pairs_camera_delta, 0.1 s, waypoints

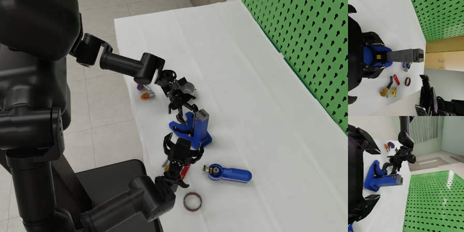R 48 79 1059, 28 -61 74, 94 34 -8, 105. L 75 17 1217, 53 85 -5, -80 48 -35, 59. Camera 1050, 0 -61 -79

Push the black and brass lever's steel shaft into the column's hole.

R: position x=+0 y=+0 z=+0 | L: position x=-10 y=-11 z=+3 rotation rx=-0.4 ry=-0.1 rz=+0.1 grip=+1
